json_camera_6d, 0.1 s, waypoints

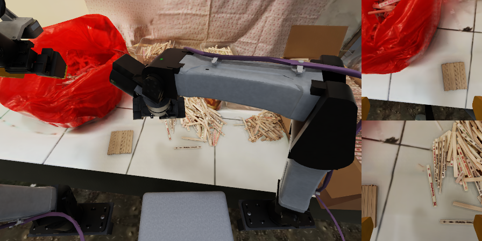R -66 -30 506, -10 12 99, 99 -5 10, 93. L -348 -116 396, -2 20 98, 100 1 2, 93. Camera 548, 3 -63 -78
{"right": {"position": [-0.066, -0.030, 0.506], "rotation": [-0.063, -0.992, 0.112, 0.993, -0.052, 0.102], "gripper": 0.093}, "left": {"position": [-0.348, -0.116, 0.396], "rotation": [0.007, -0.980, 0.201, 1.000, 0.010, 0.016], "gripper": 0.093}}

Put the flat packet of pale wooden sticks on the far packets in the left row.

{"right": {"position": [-0.117, -0.018, 0.520], "rotation": [-0.023, -0.992, 0.124, 0.997, -0.013, 0.079], "gripper": 0.093}, "left": {"position": [-0.348, -0.116, 0.396], "rotation": [0.007, -0.980, 0.201, 1.000, 0.010, 0.016], "gripper": 0.093}}
